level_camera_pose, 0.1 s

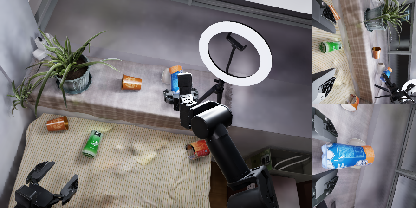R 229 865 527, 4 63 77, 98 -17 8, 66. L -186 877 184, 42 38 83, 89 0 -45, 82. Camera 1144, 13 88 46, 99 -15 0
R557716382504563577598483508066 L454719296542538583589500455082

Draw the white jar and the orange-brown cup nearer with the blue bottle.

R557717378504563577598483509060
